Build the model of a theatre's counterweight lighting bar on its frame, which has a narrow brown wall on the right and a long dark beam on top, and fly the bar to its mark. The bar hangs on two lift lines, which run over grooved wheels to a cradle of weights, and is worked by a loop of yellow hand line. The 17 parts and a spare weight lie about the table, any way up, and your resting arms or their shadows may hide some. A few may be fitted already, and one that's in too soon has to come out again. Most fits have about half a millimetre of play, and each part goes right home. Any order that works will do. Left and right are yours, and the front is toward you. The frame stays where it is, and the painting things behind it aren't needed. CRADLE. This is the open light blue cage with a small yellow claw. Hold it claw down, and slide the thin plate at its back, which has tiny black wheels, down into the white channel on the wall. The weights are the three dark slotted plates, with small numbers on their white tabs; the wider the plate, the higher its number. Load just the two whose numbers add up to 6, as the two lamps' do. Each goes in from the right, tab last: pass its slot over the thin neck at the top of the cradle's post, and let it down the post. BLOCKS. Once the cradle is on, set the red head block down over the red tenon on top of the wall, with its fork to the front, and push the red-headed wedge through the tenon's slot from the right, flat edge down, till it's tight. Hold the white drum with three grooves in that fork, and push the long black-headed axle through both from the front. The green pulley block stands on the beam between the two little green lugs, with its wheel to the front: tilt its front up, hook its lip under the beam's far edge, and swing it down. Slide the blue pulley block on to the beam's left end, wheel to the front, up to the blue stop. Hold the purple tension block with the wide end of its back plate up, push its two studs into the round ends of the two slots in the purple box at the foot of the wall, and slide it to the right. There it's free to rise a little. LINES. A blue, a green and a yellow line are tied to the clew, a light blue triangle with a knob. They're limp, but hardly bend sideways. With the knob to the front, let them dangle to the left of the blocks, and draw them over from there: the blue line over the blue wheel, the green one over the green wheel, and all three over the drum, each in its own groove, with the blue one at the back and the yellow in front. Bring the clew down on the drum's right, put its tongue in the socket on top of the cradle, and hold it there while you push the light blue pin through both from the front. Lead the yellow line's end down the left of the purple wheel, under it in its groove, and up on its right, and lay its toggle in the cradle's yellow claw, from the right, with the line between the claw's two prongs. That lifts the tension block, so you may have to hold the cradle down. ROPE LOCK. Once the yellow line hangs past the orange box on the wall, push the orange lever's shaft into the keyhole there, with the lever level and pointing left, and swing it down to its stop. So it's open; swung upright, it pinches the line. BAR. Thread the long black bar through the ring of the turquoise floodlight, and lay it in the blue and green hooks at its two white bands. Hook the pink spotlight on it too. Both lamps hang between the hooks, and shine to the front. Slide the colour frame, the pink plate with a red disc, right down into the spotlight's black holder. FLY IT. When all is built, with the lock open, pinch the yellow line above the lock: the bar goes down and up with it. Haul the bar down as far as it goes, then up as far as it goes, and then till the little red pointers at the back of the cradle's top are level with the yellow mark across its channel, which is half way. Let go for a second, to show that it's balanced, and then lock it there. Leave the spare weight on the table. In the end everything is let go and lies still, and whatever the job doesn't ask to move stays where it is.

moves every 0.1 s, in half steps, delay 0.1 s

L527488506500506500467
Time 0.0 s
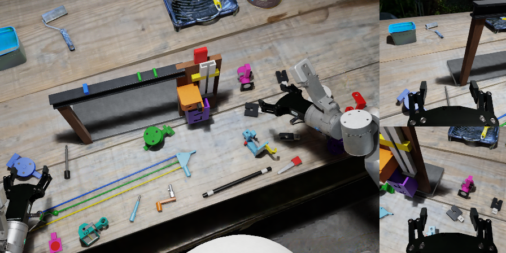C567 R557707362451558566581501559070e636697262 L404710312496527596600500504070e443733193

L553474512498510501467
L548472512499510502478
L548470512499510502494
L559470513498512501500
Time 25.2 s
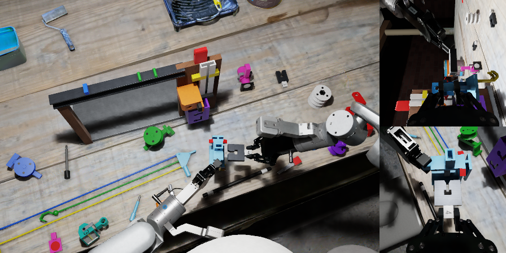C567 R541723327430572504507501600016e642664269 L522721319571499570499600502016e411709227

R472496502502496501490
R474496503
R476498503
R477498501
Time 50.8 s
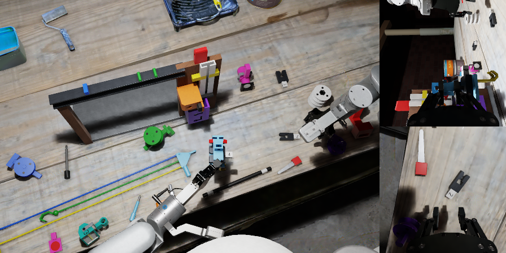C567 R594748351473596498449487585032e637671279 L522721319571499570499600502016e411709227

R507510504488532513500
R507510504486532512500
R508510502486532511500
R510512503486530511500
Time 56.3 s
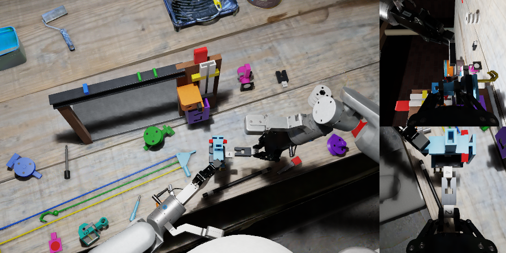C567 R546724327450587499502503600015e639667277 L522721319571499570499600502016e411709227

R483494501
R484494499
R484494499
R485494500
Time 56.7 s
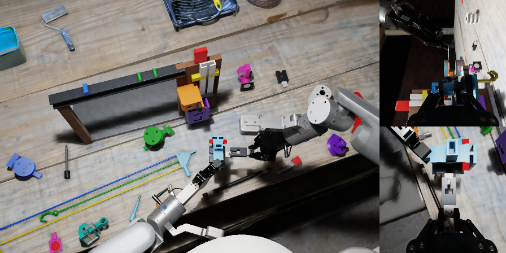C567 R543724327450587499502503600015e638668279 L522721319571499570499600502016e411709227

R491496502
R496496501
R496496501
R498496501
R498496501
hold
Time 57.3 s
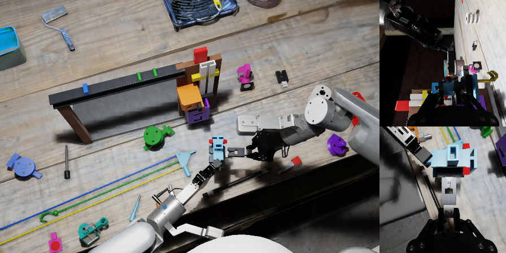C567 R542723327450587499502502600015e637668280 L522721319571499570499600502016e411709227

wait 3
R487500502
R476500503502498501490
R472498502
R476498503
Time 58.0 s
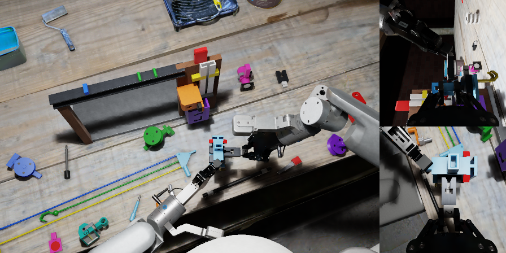C567 R538723327450587499501501600016e636669282 L522721319571499570499600502016e411709227

R476500503
R479500502
R480500502
R483500501
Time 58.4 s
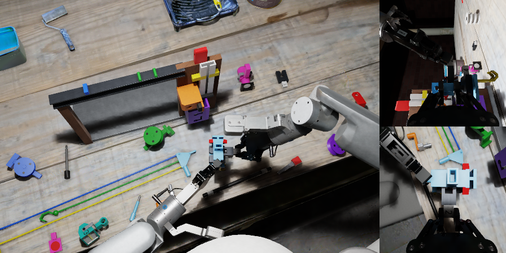C567 R534723327450587500501501600016e633670286 L522721319571499570499600502016e411709227

R485500500
R487500500
R487500500
R485500500
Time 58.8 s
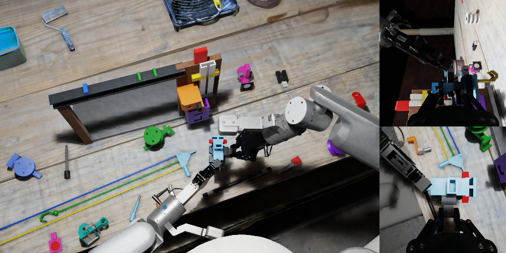C567 R531723327450587500501501600016e632671288 L522721319571499570499600502016e411709227

R492500500
hold
hold
hold
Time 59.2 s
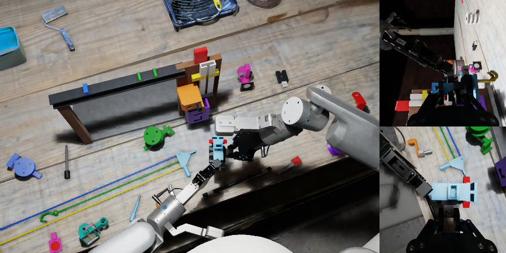C567 R530723327450586499501501600016e631671289 L522721319571499570499600502016e411709227

hold
R501500502501502498490
R501500502503502497490
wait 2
R500504500
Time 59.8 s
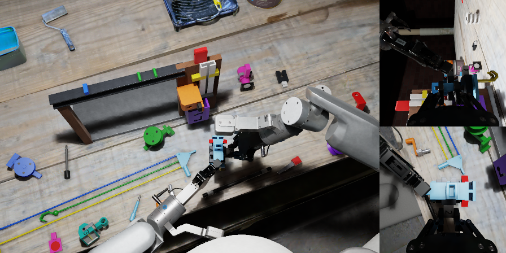C567 R530723328451587501501500600016e631672289 L522721319571499570499600502016e411709227

R500508500
R500512500
R501514498
R501516498
R502518499
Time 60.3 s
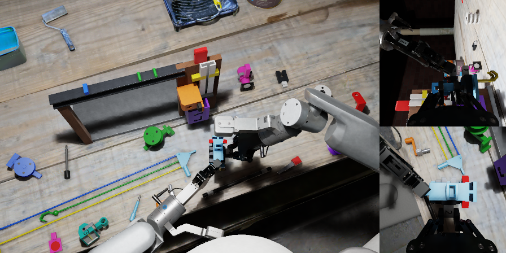C567 R530725328450587501501500600016e631672289 L522721319571499570499600502016e411709227

R502518499
R502512499
R502506501
R502504501
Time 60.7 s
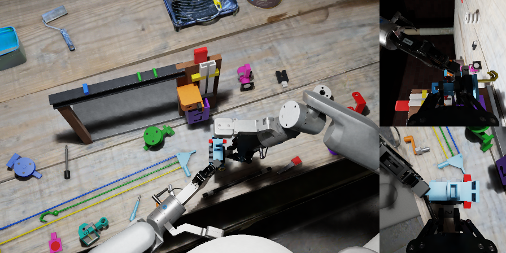C567 R530727328451587501501500600016e631672289 L522721319571499570499600502016e411709227

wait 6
R500500500500500500514
R500500500500500500512
R500500500500500500509
hold
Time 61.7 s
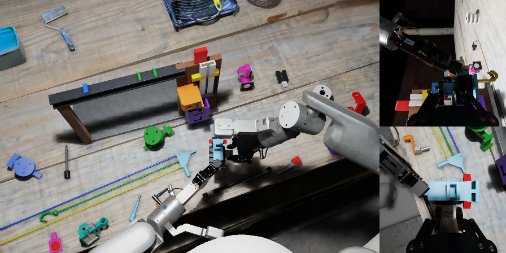C567 R530727328451587501501500600026e631672288 L522721319571499570499600502016e411709227

hold
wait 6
R511484499
R519466499
R528460511505506512500 L499474516500496500490
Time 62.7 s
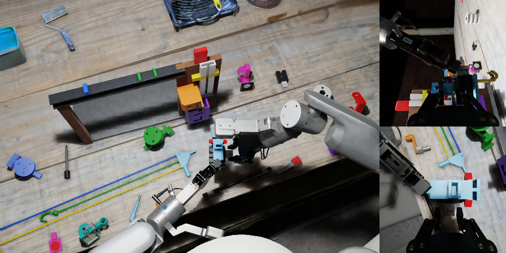C567 R532724327451587500501501600026e633671286 L522721319571499570499600502016e411709228

R530462517508510523500 L500450534500492500490
R528482512504508514500 L500452527502494499490
R522490509504508514500 L500454527502496499490
R520484510506508521500 L497448537500492500490
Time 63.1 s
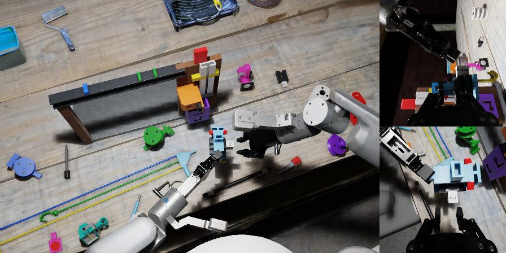C567 R535718330439579506506497600026e638668277 L523714324569500573499600500016e412708231

R529486513505510518500 L498434541502492501490
R528486512504510520500 L501434538502492501490
R528486512506510521500 L498434541502490499490
R528488511505510518500 L499436539502492499490
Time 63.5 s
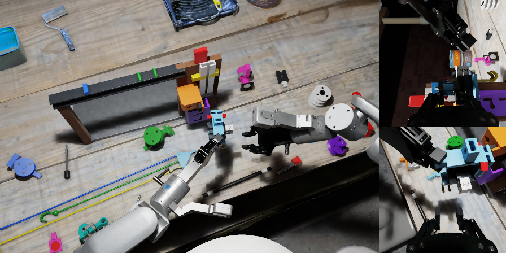C567 R540714333428568515514493599026e643663267 L522702332564500577500600500016e414707237

R526486510504508520500 L498438541502492501490
R526486512504508520500 L495436544502490501490e521496535
R529488515505510518500 L496438543502490501490e523496534
R527486514504510520500 L496438543501490498490
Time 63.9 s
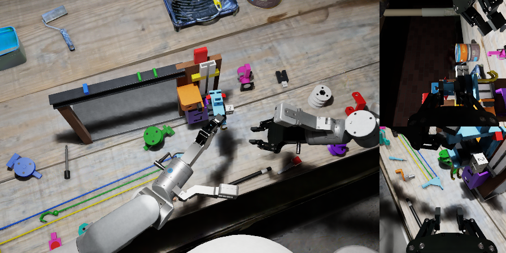C567 R544711335419555521520492598026e645659259 L522691341559500581499600500016e418705245

R529484515504512522500 L496438547501488498490
R529486515504510520500 L497438545502488501490
R531486516506510521500 L497440545502490501490
R531484516505512525500 L494438548502488501490
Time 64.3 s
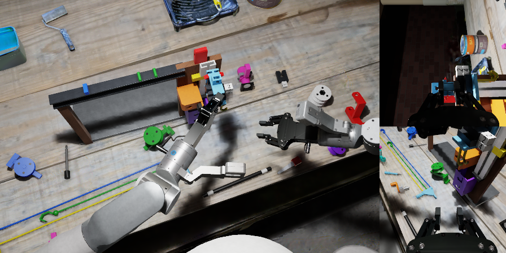C567 R549706338413540528527491596026e645656254 L521680350553501585499600500016e422702252

R528490512505510518500 L494450540502490501490
R529486515506510521500 L495480530
R534476519508512530500 L493508529500496500490
R540480520507514531500 L494510519
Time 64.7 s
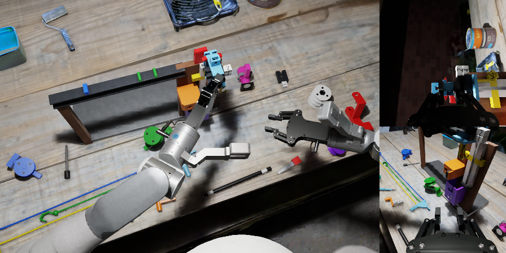C567 R554702341409521536535492593026e646655252 L520676357548500588499600500016e425700257

R538480520506514529500 L499504504
R534482519506512527500
R527484514506510523500
R520490510502506520500
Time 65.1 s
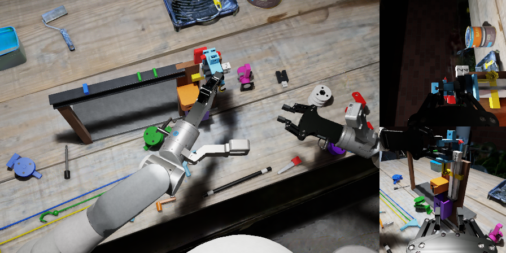C567 R561697345411501545545496589026e646655252 L520676357548500588499600500016e425700257

R511496505503504511500
R511498505502504507500
R511492505503504509500
R511492505503504511500
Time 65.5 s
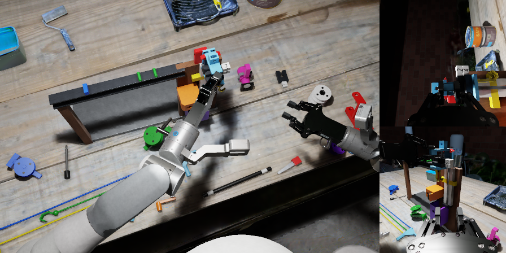C567 R563695346413492548548497588026e646656253 L520676357548500588499600500016e425700257

R509494505501502511500
R511496505502502509500
R511494505503504509500
R507494504502502507500
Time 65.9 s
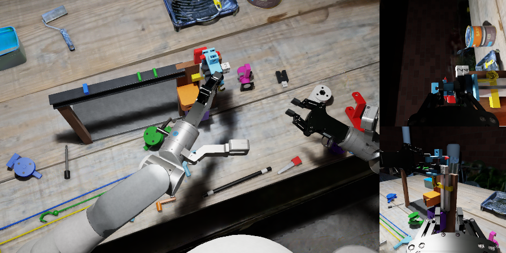C567 R565693347415485550550500586026e646657255 L520676357548500588499600500016e425700257

hold
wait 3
L502502501
L502504499
hold
